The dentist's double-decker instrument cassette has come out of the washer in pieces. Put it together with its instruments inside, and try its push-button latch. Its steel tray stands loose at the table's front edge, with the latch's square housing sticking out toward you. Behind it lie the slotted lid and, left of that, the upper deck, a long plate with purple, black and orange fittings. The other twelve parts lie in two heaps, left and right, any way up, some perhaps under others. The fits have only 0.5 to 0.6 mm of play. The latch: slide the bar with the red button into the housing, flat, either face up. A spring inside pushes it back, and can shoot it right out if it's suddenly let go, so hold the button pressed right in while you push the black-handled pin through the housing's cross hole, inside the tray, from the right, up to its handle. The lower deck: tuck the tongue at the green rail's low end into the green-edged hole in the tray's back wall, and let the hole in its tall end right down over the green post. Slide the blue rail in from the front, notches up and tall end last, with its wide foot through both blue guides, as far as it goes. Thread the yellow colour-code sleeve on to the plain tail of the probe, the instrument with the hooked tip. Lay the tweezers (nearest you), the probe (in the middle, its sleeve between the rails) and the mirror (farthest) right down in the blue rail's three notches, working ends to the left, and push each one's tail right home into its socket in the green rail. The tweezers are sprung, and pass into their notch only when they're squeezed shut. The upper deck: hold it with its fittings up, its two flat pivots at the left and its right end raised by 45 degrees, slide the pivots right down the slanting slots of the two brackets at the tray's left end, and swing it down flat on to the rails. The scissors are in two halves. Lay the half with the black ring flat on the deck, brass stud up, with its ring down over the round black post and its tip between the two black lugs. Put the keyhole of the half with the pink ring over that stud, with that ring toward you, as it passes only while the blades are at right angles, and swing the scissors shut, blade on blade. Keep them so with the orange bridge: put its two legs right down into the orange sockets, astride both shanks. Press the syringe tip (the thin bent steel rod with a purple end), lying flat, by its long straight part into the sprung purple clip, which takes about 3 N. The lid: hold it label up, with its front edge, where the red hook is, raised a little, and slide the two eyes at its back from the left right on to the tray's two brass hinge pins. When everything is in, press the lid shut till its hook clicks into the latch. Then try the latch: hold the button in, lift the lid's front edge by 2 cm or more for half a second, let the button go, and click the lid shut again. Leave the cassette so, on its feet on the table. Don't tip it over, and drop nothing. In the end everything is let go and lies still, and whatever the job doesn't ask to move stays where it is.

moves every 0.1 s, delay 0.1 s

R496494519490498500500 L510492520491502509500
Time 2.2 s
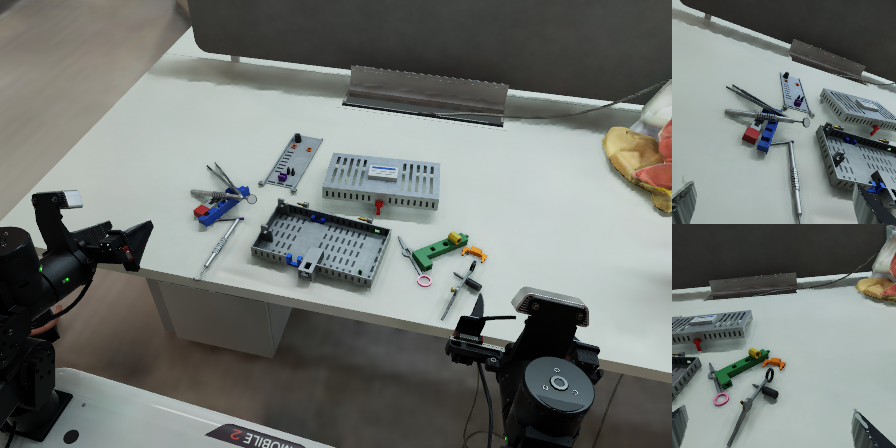C545 R557640355515512598598514483088 L426643395544515589586464464088

R492488538480497500500 L520483540481505517500
R490478550478496498500 L526472553479506523500
R491477550478497498500 L526474554478507525500
R488488548472496499500 L525491546471508529500
R486495545467495500500 L524502538466509531500
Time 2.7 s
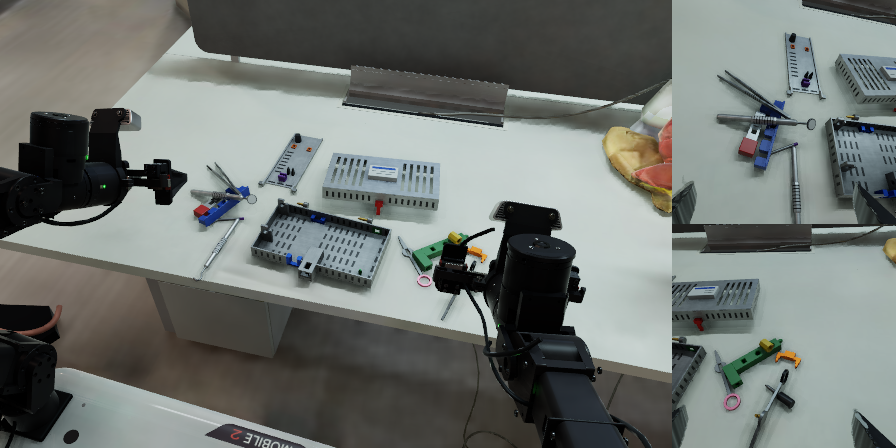C545 R553634374509545589599508485088 L437634415540556572591478466088

R482503541463495500500 L522509530464509532500
R479508537460494500500 L519513524463509533500
R478512533458494500500 L508511508476506522500
R478513529458494500500 L497508494489503510500
R485511511472496500500 L494499492497501503500
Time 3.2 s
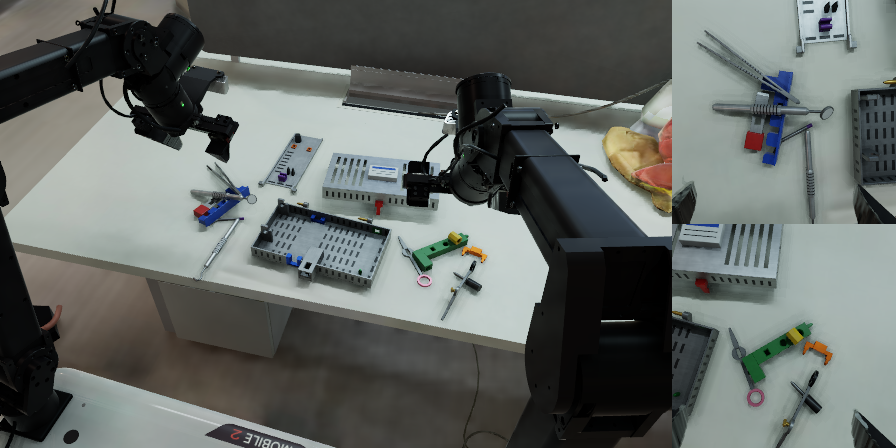C545 R544633398503587550600501492088 L447637429516593532591499460088

R493507494487498500500 L497497498
R499499491496500500500 L497497499
R499496498 L497497499
R499497498 L498497499
R499498498
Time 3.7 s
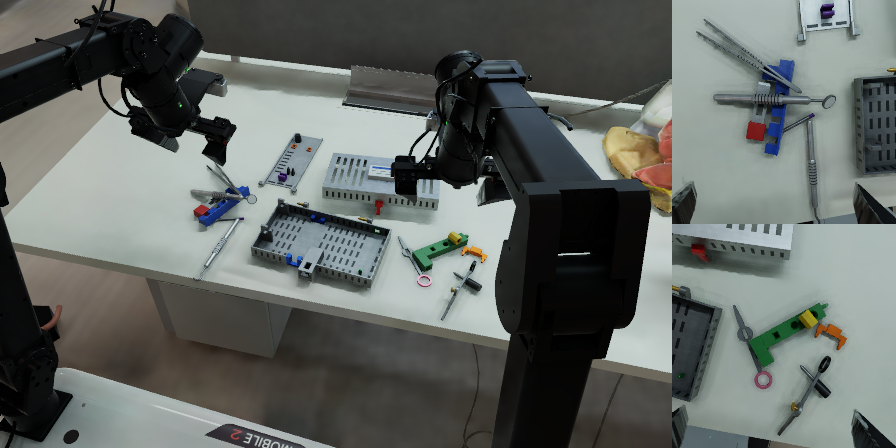C545 R542636399503594534600499494088 L446637428515594531591499459088

R499498498
R499498499
hold
hold
hold
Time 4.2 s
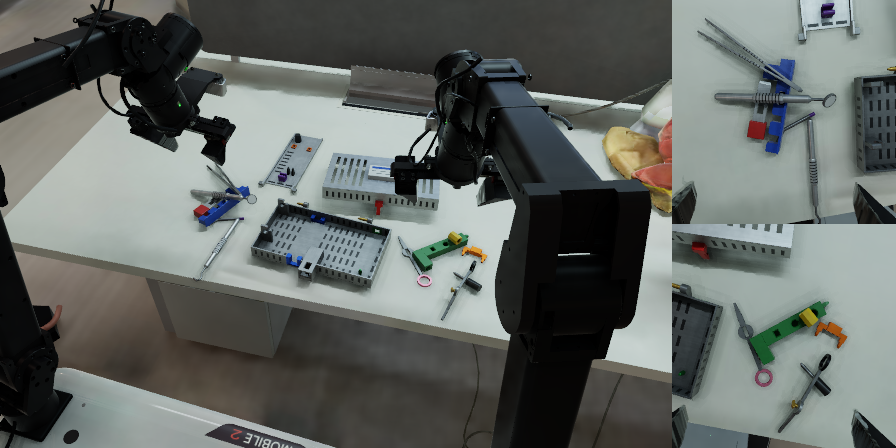C545 R541636399503594533600499495088 L446637428514594531591500459088

hold
R506517493495509503476 L501509506493483497482
R512534485491519505476 L501519512486466493482
R516546480487525506460 L501528515482455492472
R516547482487527506460 L501529512481452492481
R515547483488527504464 L502526512482452494464
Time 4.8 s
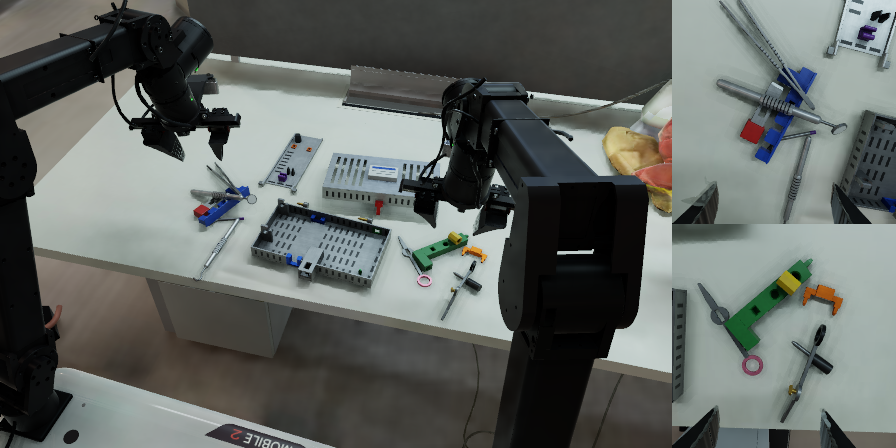C545 R546647393504598522596502472045 L446643433509597522600491498058

R515546482488527503483 L503527511482451495472
R509529489492518502494 L501527511483451498477
R504513495497508501500 L501527510483450499490
R501503499 L501526510483450501495
R500503499 L501527509483450502500
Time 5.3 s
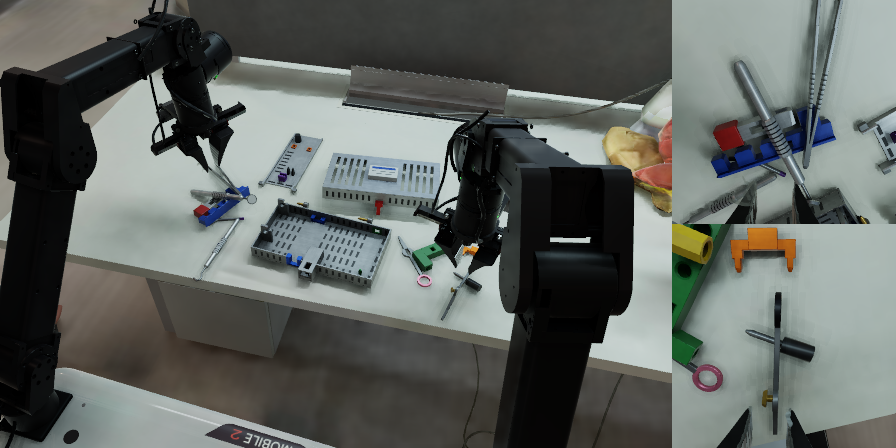C545 R550660388504600508585501447018 L447654441505600504573494568019

L500518502488468502500
R500502499 L499509495493485502500
L500501495497496501500
L501502496
L501503496
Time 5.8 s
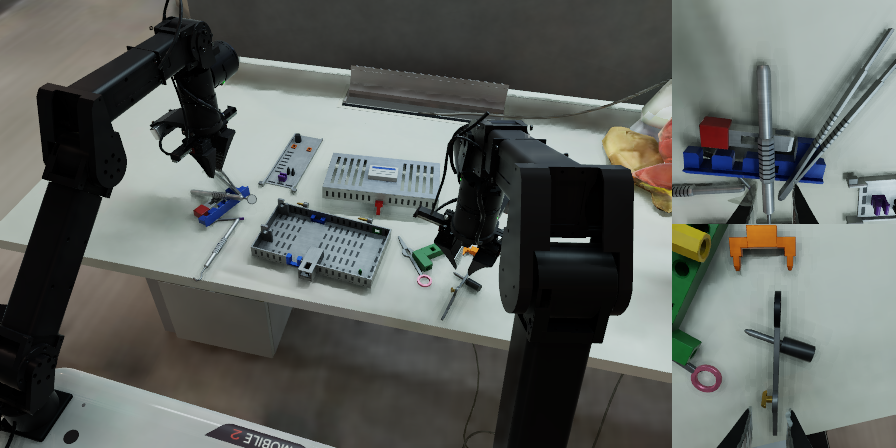C545 R550661388504600508585501447018 L447659444503600494545504589019

L501503496
L501503497
L501502498
hold
hold
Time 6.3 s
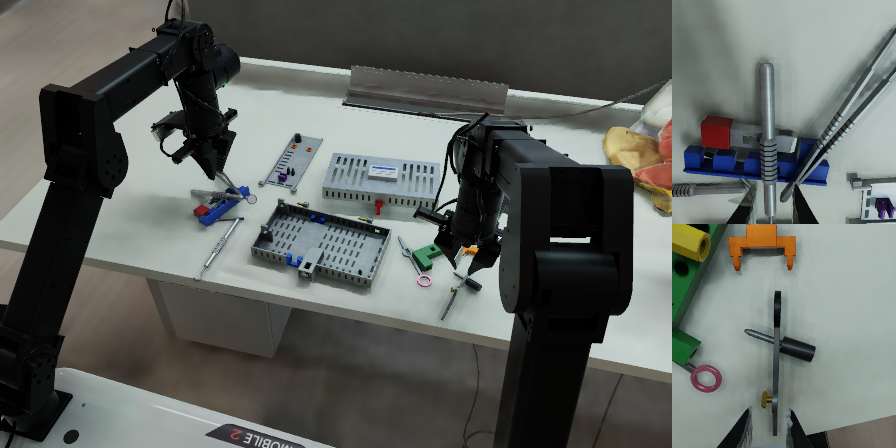C545 R550661388504600508585501447018 L447660443502600493545505589019

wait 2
R501508501 L500509498501499499500
R502514501 L500516496
R501517501499500499500 L501515498503498498500
R501514501 L502509501504498498500
R501512502 L502506502503499498500
R502510502 L501506502
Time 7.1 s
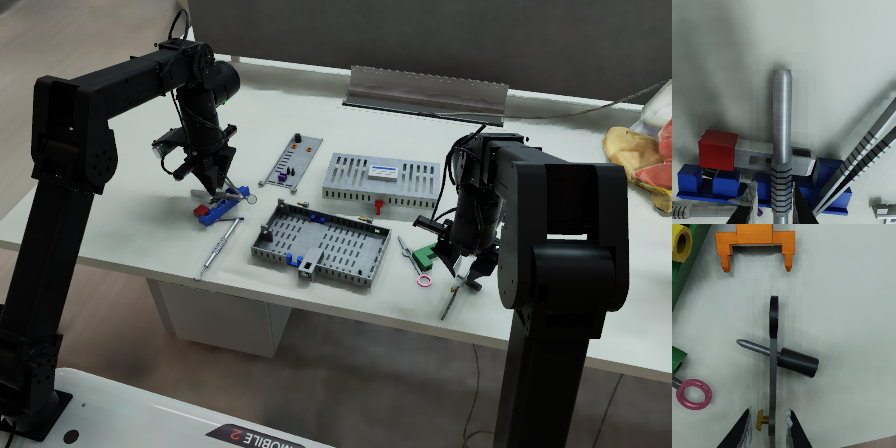C545 R550666388504600508585501447018 L447667440503600492543506590019

R502510501 L501505501
R502510500 L501504502
R502508501 L500502502
R502507501 L500503501
R502508501 L500503501
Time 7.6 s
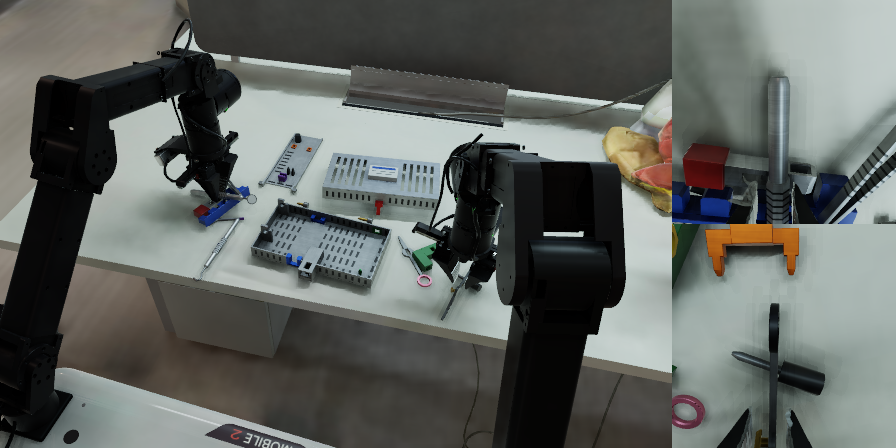C545 R550669388504600508585501447018 L447670440503600492543505590019

R502506500
R501504500
hold
R501502500
R502502499500500499482 L500500502501500500481
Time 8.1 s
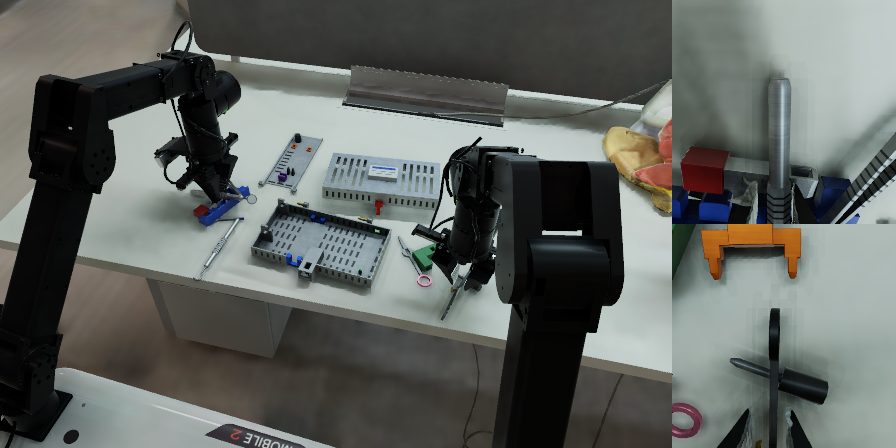C545 R550671388504600508585501447018 L447671440504600493543505590019

R502502499500500499482 L500500501501500500481
R501501500500500499493 L499500499500500501489
L499500499499500501489
L499500499499500501489
hold
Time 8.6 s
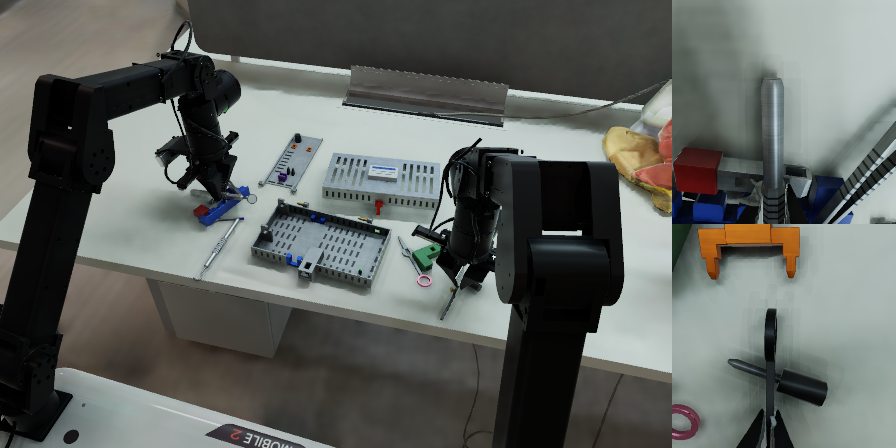C545 R550671388504600508585500447004 L447671441504600494543503590012

hold
hold
hold
hold
hold
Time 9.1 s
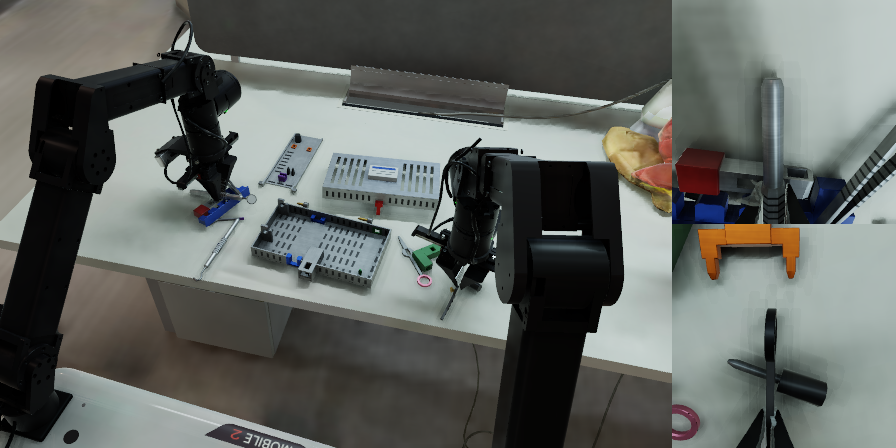C545 R550671388505600508585500447004 L447671441504600494543504590012

R501492500 L500492499
R501485500 L500484499
R506474500501500506497 L490476501501494502490
R511465500502500512497 L479472502501488504490
R523476501509499526497 L461483504502472508490
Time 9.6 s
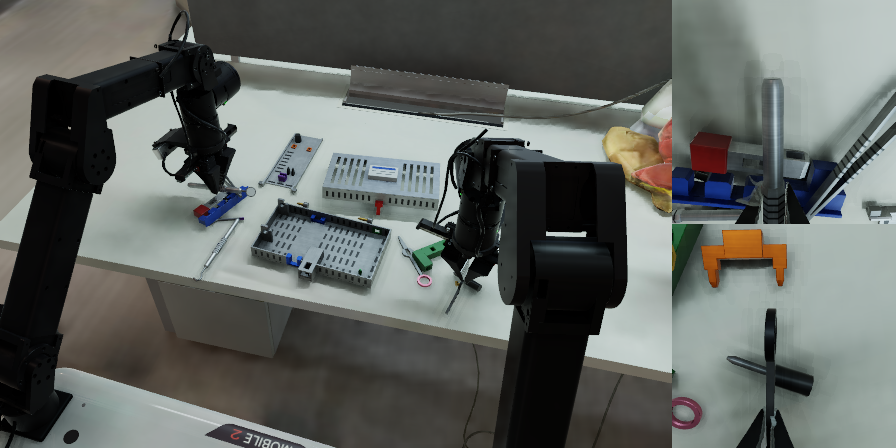C545 R553666389504600508584502446004 L446666441502600494540504592012

R530491502516498538497 L448495506503459512490
R535500504524498540497 L442505507504454513490
R534500509531497536497 L442507508505454513490
R515508510523496523497 L462515507505469509490
R501515509514496511497 L480524505504484505490
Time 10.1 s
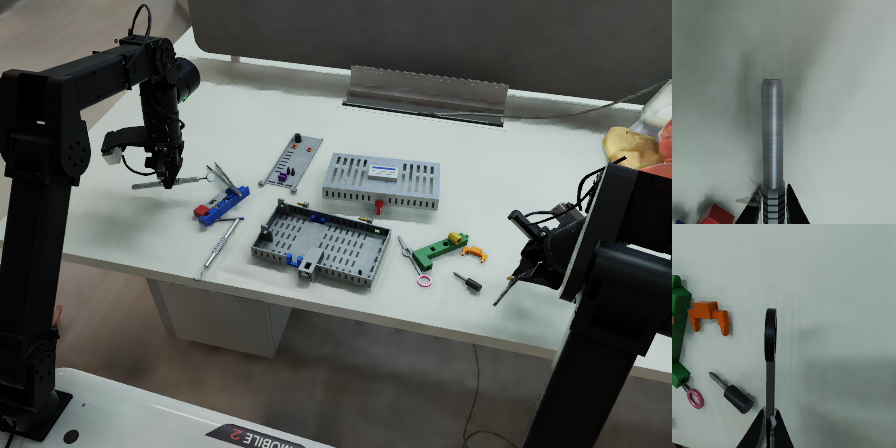C545 R572666389460585534569552450004 L422666443487599494481503598012

R490511507507496505497 L496521502502495501490
R493505505505497504497 L499513503
R494500505504498504497 L498507502
R494499503503499504497 L498506501
R495499501501499504497 L498504501
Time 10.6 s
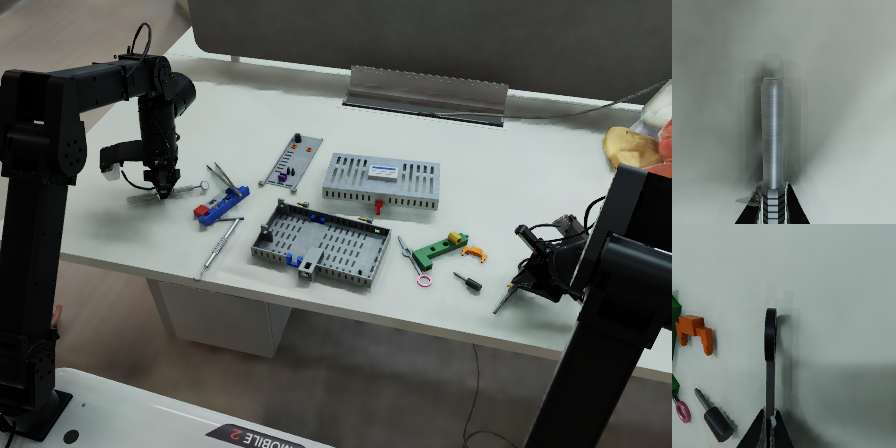C545 R572671391455580540568559457004 L420673444485599496472500596012

R496499501501499503497 L498503500
R496499500501499502514 L498501500500500500514
R496499500500499502512 L498501499500500500511
R496498500500499502509 L498501499500500500508
R496496501 L498501500
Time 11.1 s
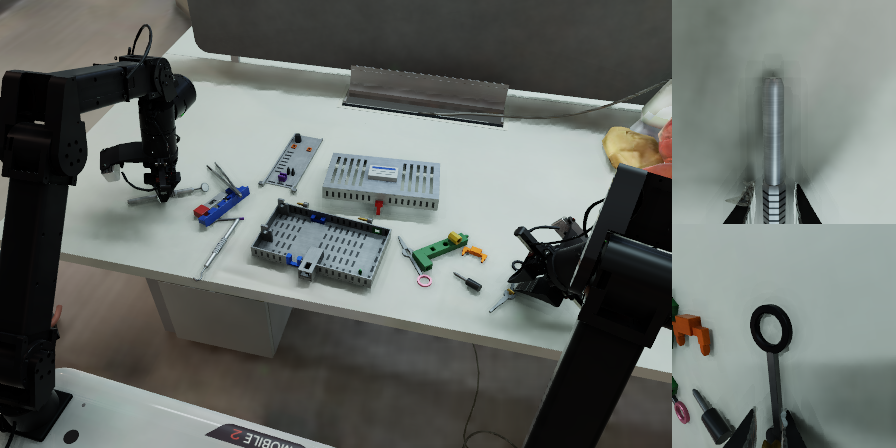C545 R572672390454580539568560457014 L420673444485599496472500596021

R497496501
R498496502
R503489497
R509481493
R512477489
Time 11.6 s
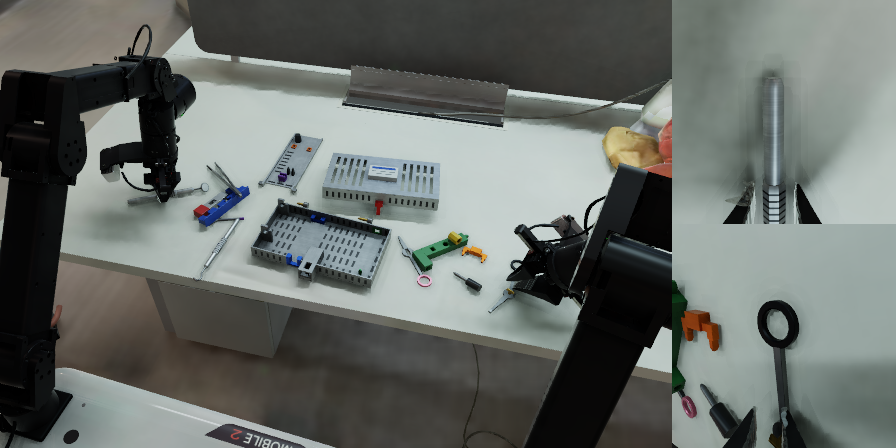C545 R572670390453579539567561458014 L420673444485599496472500596021

R513477489
R507486492
R502494496
R499498499
R499498500
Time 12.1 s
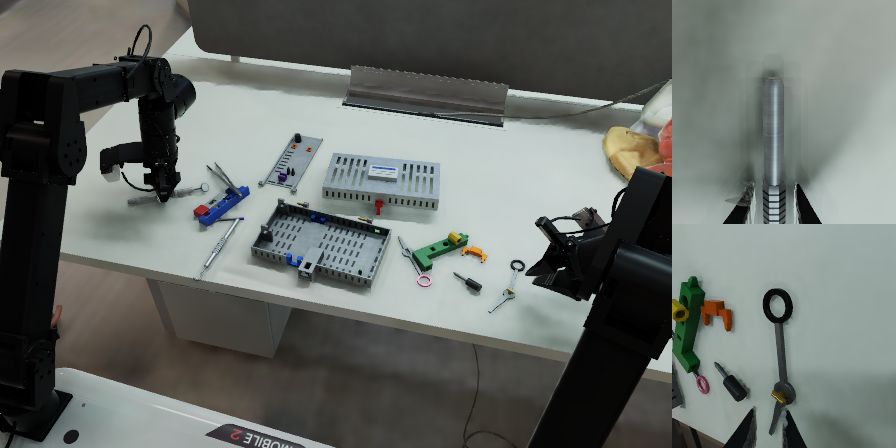C545 R576664387453579539567561458014 L420673444485599496472500596021

R499498500
hold
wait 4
L502490500
L503480500
L508472501499513500500
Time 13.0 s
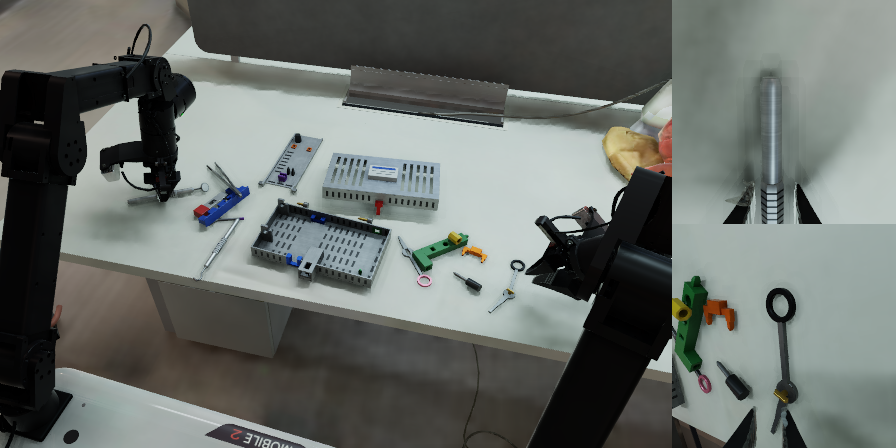C545 R576663387453579540567561458014 L420672445485599496472499596021

L511469501497526500500
L514478501495540500500
L514489500494547500500
L513496500494551500500
L513495502495553500500
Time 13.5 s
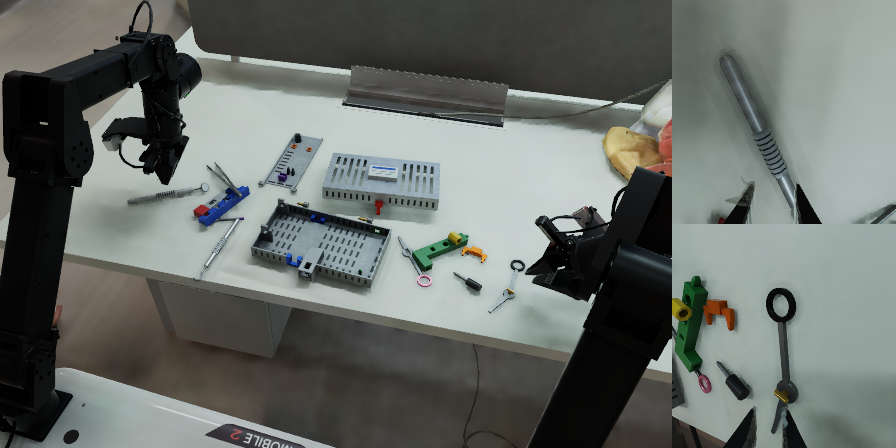C545 R576663387453579540567561458014 L424664446485599498519505598021

L514494504495553500500
L514494504495553501500
L514495502495553502500
L513495502496553502500
L514494504496553502500
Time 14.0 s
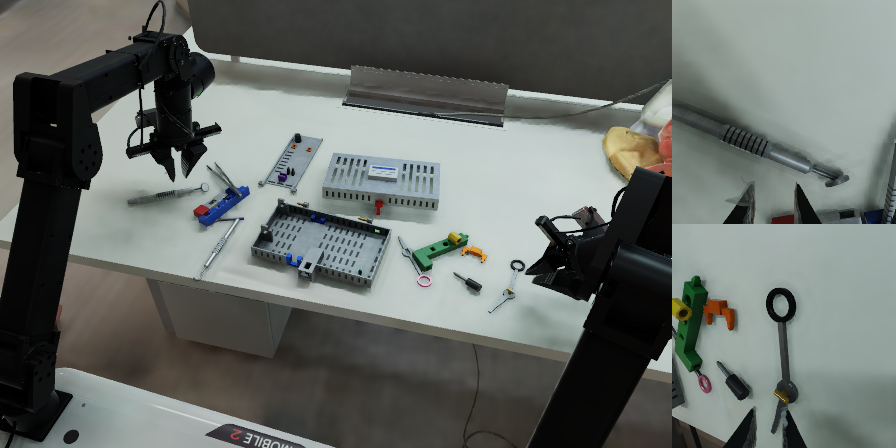C545 R576663387453579540567561458014 L429664446485599501584513553021

L514494505496553502500
L514494504496553502505
L514494503495553502505
L514494505496553503500
L515494504496553503500
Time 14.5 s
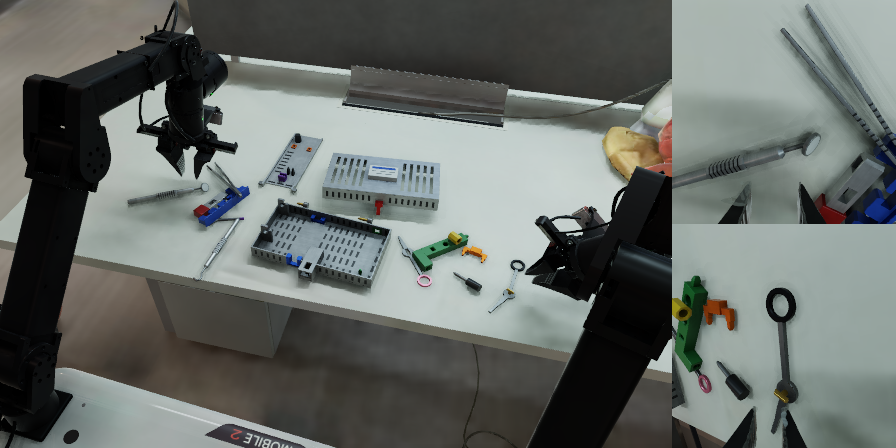C545 R576663387453579539567561458014 L434663448485599505596516476026

L515494503496553503500
L515494504496553503500
L515494504496553504500
L516494504497553504500
L516494503497553504500
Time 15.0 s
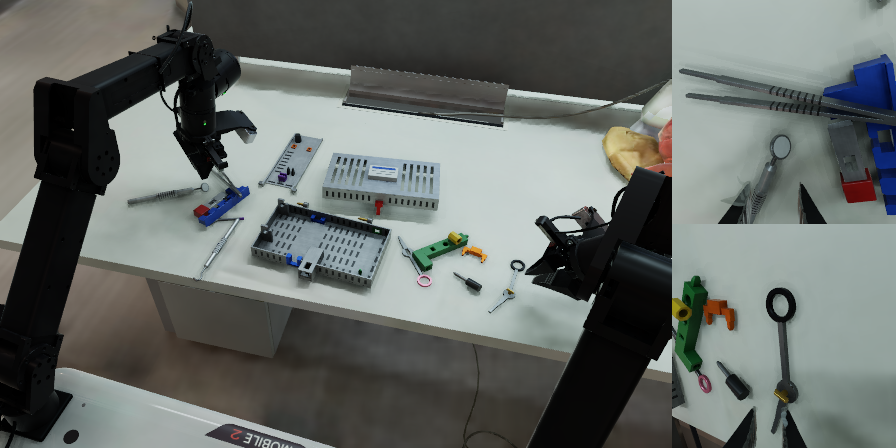C545 R576663387453579539567561458014 L439663449486599508548514413026

L516494504497553504500
L516494505497552505500
L516494505497552505500
L516494503496553506500
L516494503496553506500
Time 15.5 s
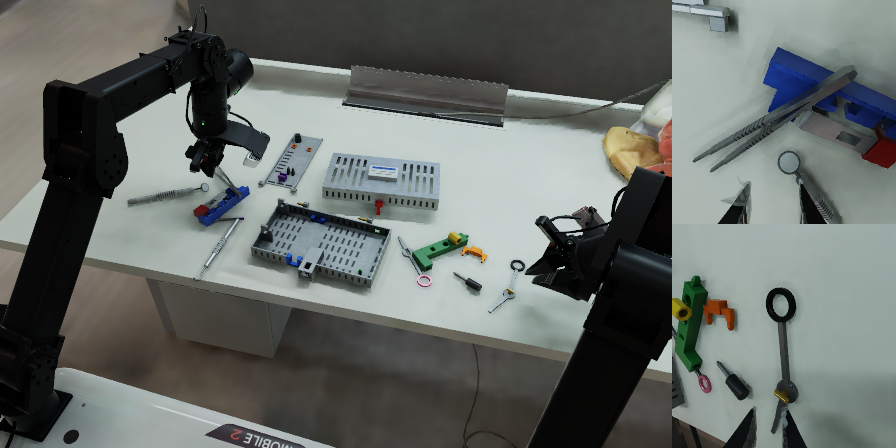C545 R576663387453579539567561458014 L444662450487598512470507405026

L516494502497553506500
L515494502497553506500
L512494502498534504500
L508493501500516501500
L505496499500505500500
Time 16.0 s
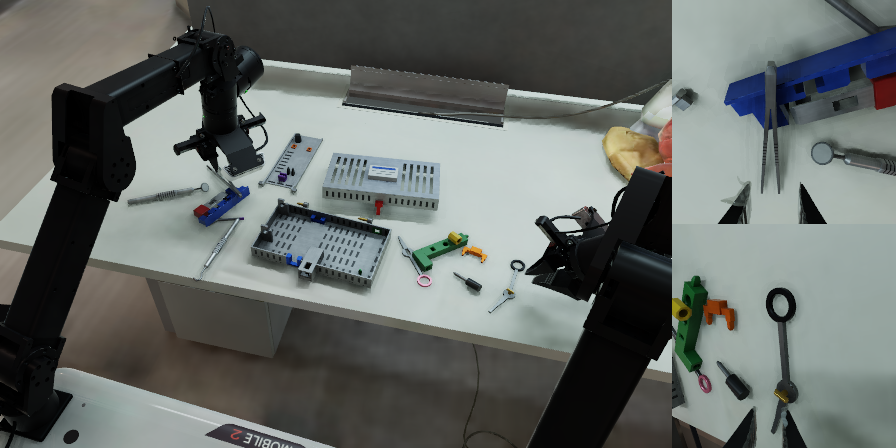C545 R576663387453579539567561458014 L449661451488598515417498444026

L504496498
L505495499
L505495499
L504495499
L502497500
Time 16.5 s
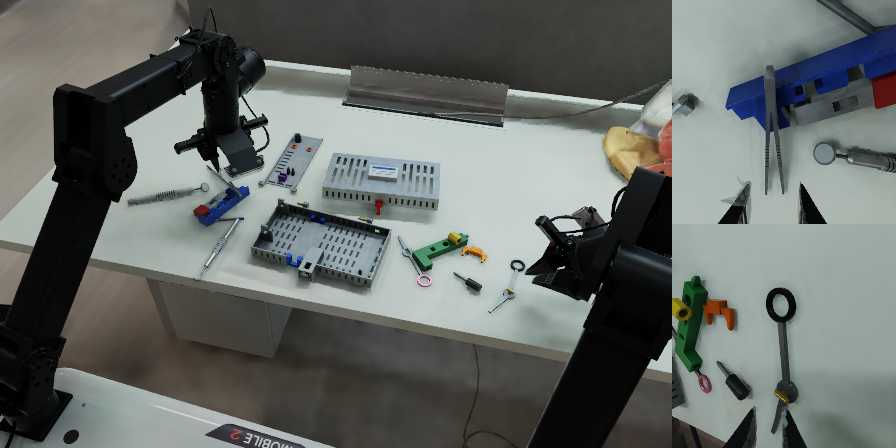C545 R576663387453579539567561458014 L449661451488598515416498446026

L501497500
L501498500
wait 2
L500508501501500498500
L500515501501500497500
L501517503502499496500
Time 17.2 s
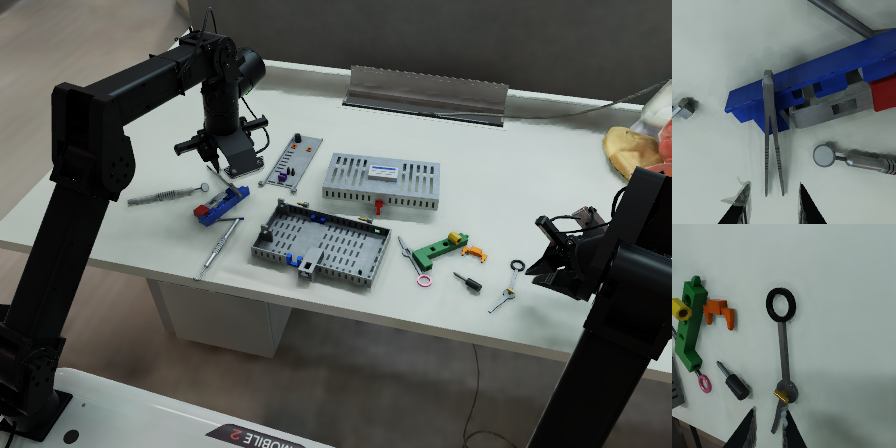C545 R576663387453579539567561458014 L449663451488598515415498447026

L500512504502499497500
L500509505502499498500
L500508504
L499508503
L499508503
